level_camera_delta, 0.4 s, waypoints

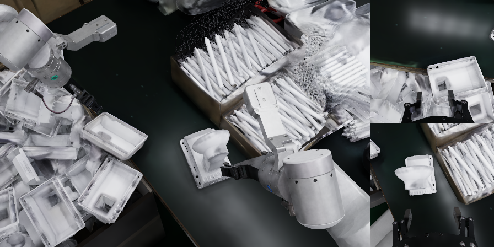R 119 681 240, -16 88 45, 95 3 30, 71. L -216 735 401, 18 98 11, 76 -7 -64, 44. Camera 882, 0 90 43, 100 0 0

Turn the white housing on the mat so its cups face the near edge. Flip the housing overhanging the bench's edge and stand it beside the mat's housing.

R476499514492496491500 L492512488507488504499
